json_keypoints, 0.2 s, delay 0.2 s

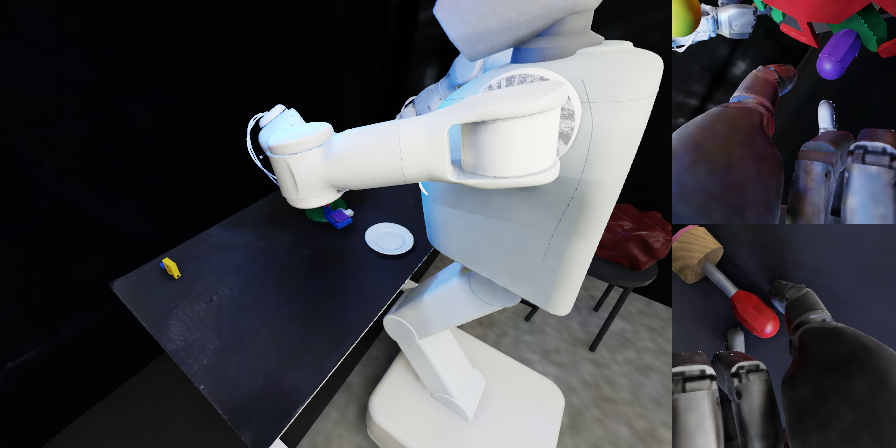R 564 -492 16, 16 -56 -82, -96 -28 1, 40, tips -50 -70 202, -48 -121 203, -26 -75 100, -5 -78 93, 13 -85 83. L 603 2 227, 0 -70 -72, 100 0 1, 33, tips -45 75 197, -44 116 197, -25 77 99, -4 79 94, 15 84 84. Camera -80 660 622, 51 -60 -62, -77 -64 0
{"right": {"points": [545.2, -424.9, 113.7, 592.9, -483.2, 15.6, 535.5, -500.1, 16.0], "thumb": [-49.7, -69.9, 202.2], "index": [-48.0, -121.2, 202.6], "middle": [-25.6, -75.4, 100.2], "ring": [-4.6, -77.8, 93.4], "little": [13.5, -84.6, 83.3]}, "left": {"points": [602.7, 85.6, 312.4, 629.4, 1.7, 226.8, 576.9, 1.8, 226.4], "thumb": [-44.9, 75.1, 196.7], "index": [-43.7, 115.5, 197.1], "middle": [-24.6, 76.6, 99.3], "ring": [-4.4, 78.7, 94.3], "little": [14.9, 84.0, 84.1]}}

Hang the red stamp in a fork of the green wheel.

{"right": {"points": [545.1, -424.5, 111.1, 586.9, -484.5, 13.0, 541.0, -497.9, 13.3], "thumb": [-46.9, -75.8, 200.7], "index": [-45.1, -113.5, 200.9], "middle": [-25.7, -75.5, 100.1], "little": [13.4, -84.7, 83.3]}, "left": {"points": [602.7, 85.7, 312.3, 630.4, 1.7, 226.8, 575.9, 1.8, 226.3], "thumb": [-44.9, 75.2, 196.7], "index": [-43.6, 115.3, 197.0], "little": [14.8, 84.1, 84.1]}}
